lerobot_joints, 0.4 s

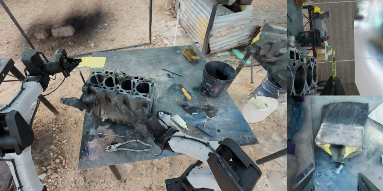R joints 33 73 29 -14 31 45, 280 -230 54, 66 -18 -73, -33 -94 -7, 48. L joints -1 126 114 13 74 -89, 544 141 340, 26 -96 1, -4 0 100, 2. Camera -90 -86 799, 63 -9 -77, -14 -99 0
{"right_j1.pos": 33.2, "right_j2.pos": 73.2, "right_j3.pos": 29.2, "right_j4.pos": -13.6, "right_j5.pos": 30.6, "right_j6.pos": 45.0, "right_grip.pos": 48, "left_j1.pos": -1.1, "left_j2.pos": 125.6, "left_j3.pos": 113.8, "left_j4.pos": 13.3, "left_j5.pos": 73.8, "left_j6.pos": -89.1, "left_grip.pos": 2}

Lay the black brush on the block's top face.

{"right_j1.pos": 33.3, "right_j2.pos": 73.3, "right_j3.pos": 28.8, "right_j4.pos": -13.7, "right_j5.pos": 32.2, "right_j6.pos": 45.3, "right_grip.pos": 48, "left_j1.pos": -0.7, "left_j2.pos": 127.6, "left_j3.pos": 112.0, "left_j4.pos": 14.6, "left_j5.pos": 76.0, "left_j6.pos": -89.7, "left_grip.pos": 0}
